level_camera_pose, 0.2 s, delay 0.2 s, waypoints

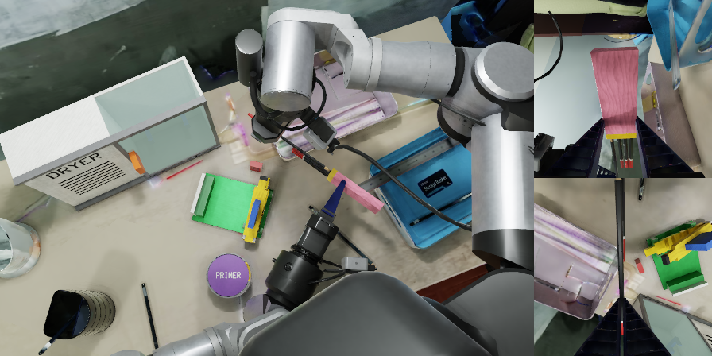R 15 803 301, 1 100 -1, -60 0 -80, 5. L 142 824 191, 53 0 85, 0 100 0, 40. Camera 982, 0 97 25, 100 0 0
R504701325501600499440500420005 L536706298553500585500600500040

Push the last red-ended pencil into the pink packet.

R519701314501600499440500420000 L536706298553500585500600500000
